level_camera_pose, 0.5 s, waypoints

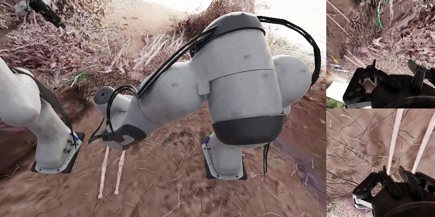R -192 711 487, 0 96 29, -100 2 -6, 41. L -567 426 965, 40 91 12, -73 23 65, 88. Camera 773, 0 76 65, 100 0 0
R452678372500596529400502494041 L358607491540591512427523565088

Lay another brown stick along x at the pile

R453680370499595530400500497041
